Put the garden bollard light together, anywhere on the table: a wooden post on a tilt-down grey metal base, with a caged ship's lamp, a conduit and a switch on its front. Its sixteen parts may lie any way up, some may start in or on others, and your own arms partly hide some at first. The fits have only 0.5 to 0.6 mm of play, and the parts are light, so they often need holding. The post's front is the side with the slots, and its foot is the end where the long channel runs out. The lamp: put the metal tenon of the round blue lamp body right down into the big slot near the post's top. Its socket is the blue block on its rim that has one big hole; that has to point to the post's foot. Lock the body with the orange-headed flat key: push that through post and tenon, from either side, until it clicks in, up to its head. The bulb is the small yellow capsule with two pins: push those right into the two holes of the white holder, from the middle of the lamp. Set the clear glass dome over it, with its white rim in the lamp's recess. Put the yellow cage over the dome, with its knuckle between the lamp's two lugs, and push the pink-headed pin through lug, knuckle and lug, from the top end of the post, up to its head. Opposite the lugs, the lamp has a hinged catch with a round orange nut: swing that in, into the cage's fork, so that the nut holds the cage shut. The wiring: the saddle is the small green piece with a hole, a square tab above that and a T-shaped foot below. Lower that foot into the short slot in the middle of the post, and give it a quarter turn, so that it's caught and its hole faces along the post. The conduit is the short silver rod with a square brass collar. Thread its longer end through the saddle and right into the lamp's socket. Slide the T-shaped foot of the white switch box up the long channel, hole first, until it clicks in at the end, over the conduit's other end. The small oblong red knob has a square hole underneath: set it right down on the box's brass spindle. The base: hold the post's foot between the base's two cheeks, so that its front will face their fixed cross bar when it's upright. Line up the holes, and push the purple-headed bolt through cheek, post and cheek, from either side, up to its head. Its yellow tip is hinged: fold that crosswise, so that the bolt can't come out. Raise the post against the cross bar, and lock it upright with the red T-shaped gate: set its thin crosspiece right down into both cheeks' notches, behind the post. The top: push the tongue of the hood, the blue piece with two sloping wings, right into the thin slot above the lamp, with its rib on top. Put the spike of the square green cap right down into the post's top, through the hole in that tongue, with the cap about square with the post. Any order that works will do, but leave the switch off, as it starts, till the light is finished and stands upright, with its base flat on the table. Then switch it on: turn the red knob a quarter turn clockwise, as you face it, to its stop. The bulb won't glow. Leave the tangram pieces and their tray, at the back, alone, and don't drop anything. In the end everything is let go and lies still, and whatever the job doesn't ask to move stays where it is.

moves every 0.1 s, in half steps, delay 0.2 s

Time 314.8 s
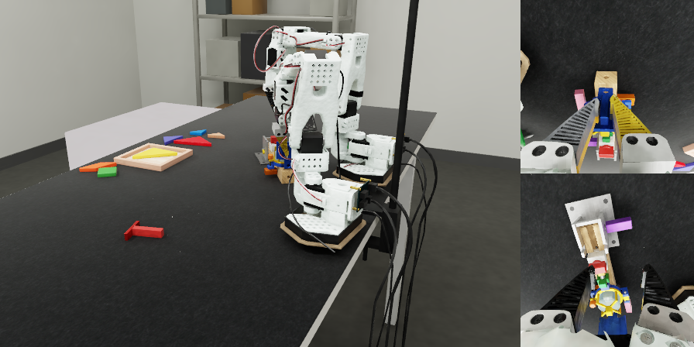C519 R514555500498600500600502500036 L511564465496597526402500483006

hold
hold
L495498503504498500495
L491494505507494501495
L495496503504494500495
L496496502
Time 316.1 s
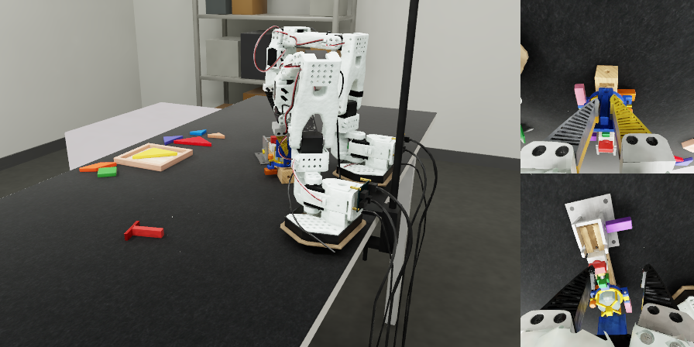C519 R514555500498600500600502499036 L510563466495596529402501481006

hold
L501504497497500499495
L501506497496500500495
L500508496
L501510497
L499508498
L501508497
L504508498496502500495
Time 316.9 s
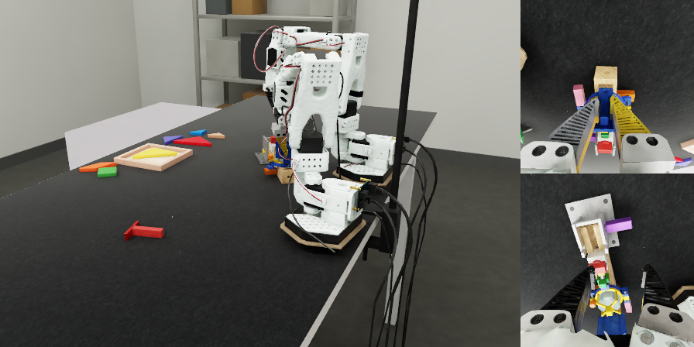C519 R514555500498600500600502499036 L510564466495596529402501481006

L506508499496504500495
L506510499
L504510498
L503514496
L502516499
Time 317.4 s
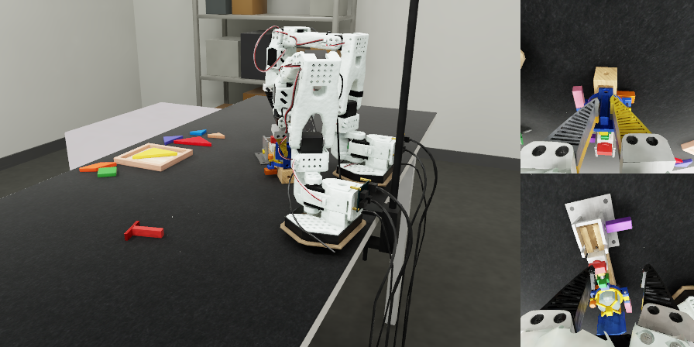C519 R514555500498600500600502499036 L510565466495596529402501481006

L504520498
L500500500500500500495
L500500500500500500494
L501506497
L503506496
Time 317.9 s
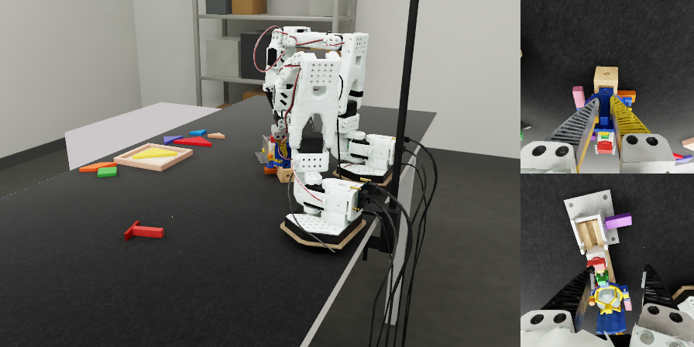C519 R514555500498600500600502499036 L510565468495595532402501481006

L503496494
L503488492
L502492487493500499495
L502498487492500497495
L503504489490500498494
L503508494493500499494
L501506493493500499494
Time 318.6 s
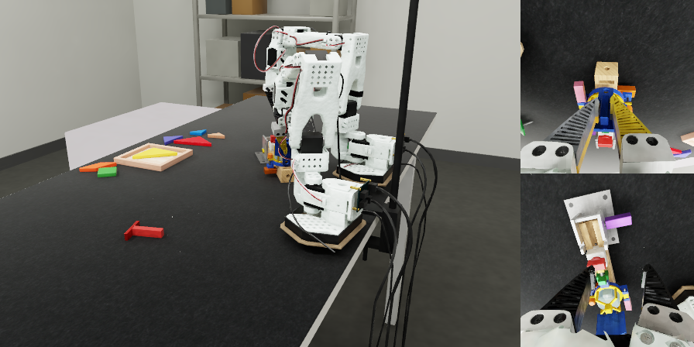C519 R514555500498600500600502499036 L510563468495594535402502481006

L503504492493502499495
L503504494
L503506492493502499494
L501504493
L502504495
L502504495
L502502495
hold
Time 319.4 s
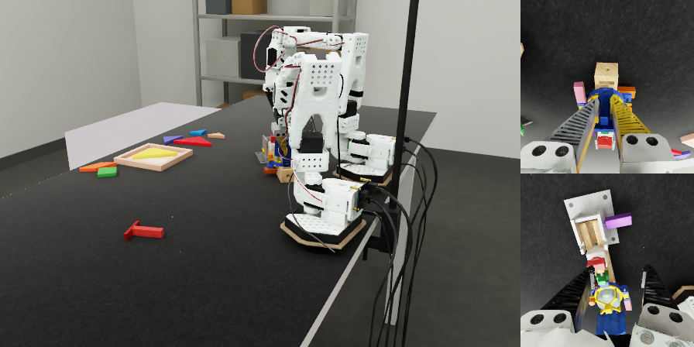C519 R514555500498600500600502499036 L510564468495594534402502480006

hold
hold
hold
L501500502496506500494
L504502503492510502494
L504506503496506500494
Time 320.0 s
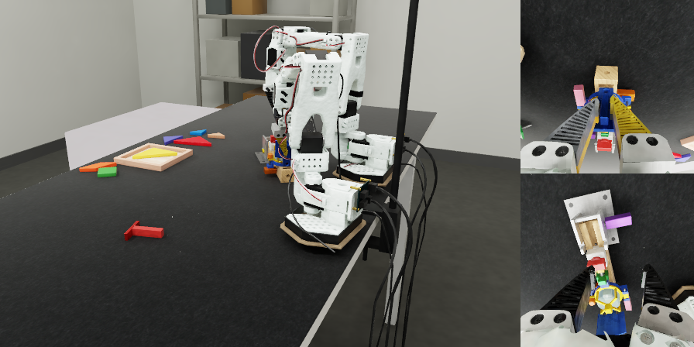C519 R514555500498600500600502499036 L510564467495595531402501480006

L503508501
L497504504503500501494
L492502506
L495502503
L497502499500500500494
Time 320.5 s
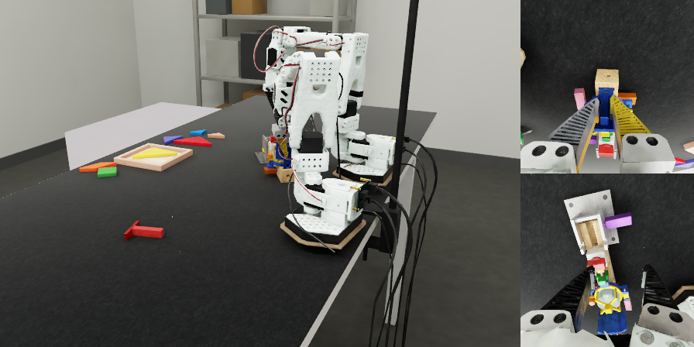C519 R514555500498600500600502499036 L511565467496596528402501482006

L502502499
L505502502504498498494
L505502502
L505502504
L500502504
L494502505503502501494
L496502505
L496504502
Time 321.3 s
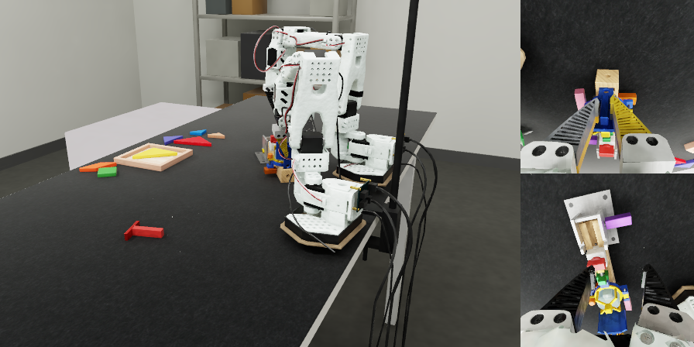C519 R514555500498600500600502499036 L511565467496596528402501482006

L497506504
L497506504
L498512501
L497518499
L500520500
L501522497
L499522498
L499522498
L501518497
L500514496
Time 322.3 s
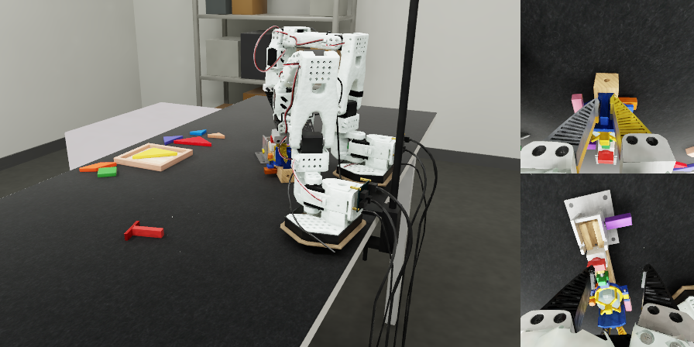C519 R514555500498600500600502499036 L510568468496596528402501482006

L500512496
L500512496
L498510496
L501510497
L501510497
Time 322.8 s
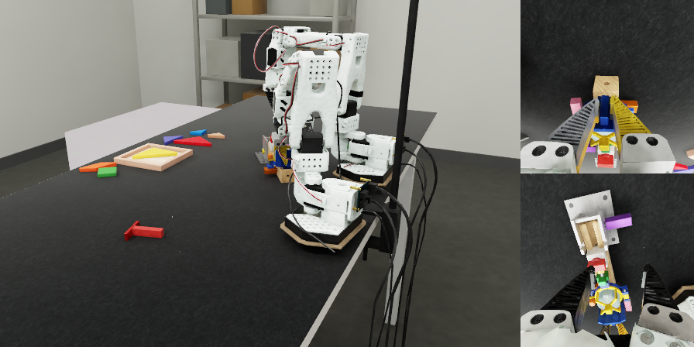C519 R514555500498600500600502499036 L510568467495596529402501482006

L500508496
L499506498
L500504500
hold
hold
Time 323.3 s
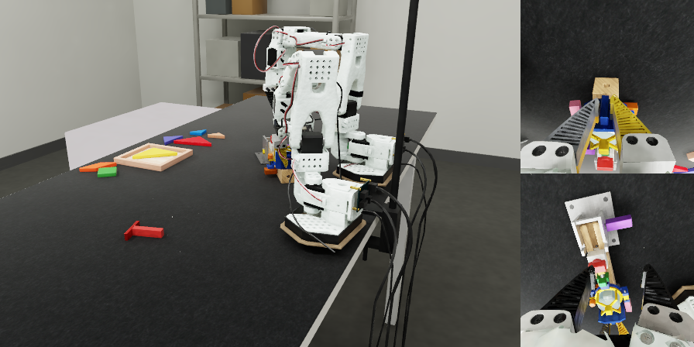C519 R514555500498600500600502499036 L510569467496596528402501482006

L504500503500500500514
L508498503502500499507
L507496505504500498505
L505484518512500501500
L502484517512500501500
L501486515510500502500
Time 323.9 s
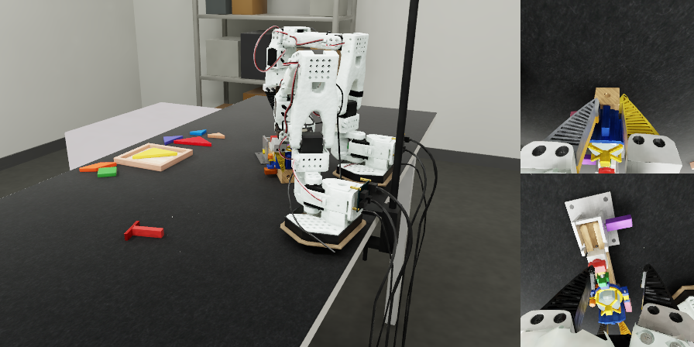C519 R514555500498600500600502499036 L511571466496597524401500483014

L501486515510500502500
L498486514512498501500
L498486514510498502500
L501484515510498502500
L499488512507498501500
L500494504
L500494504
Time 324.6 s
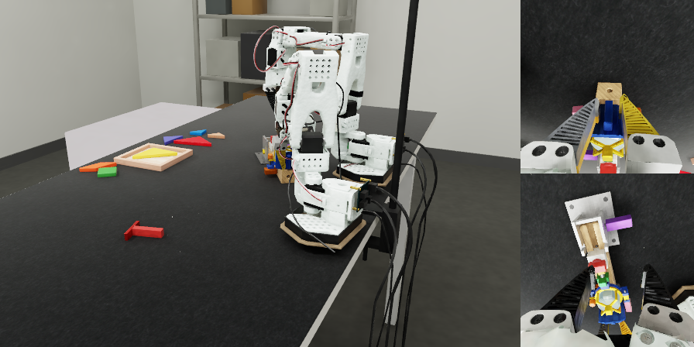C519 R514555500498600500600502499036 L511570467496596527401501483014

L499496503
hold
hold
hold
hold
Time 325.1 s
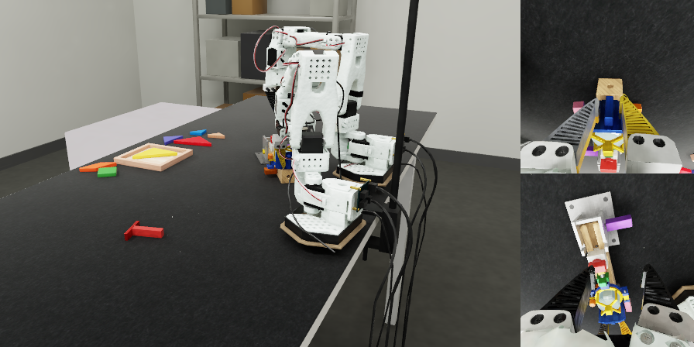C519 R514555500498600500600502499036 L511570467496596528401501483014

hold
R509504513501488502487 L500490496
R517508527504472503487 L502478490
R535516536502460499491 L502476487
R549522542499452498500 L502476486493500499500
R557522540499450498500 L502490486491500500500
R561522538499448498500 L502500490493500499500
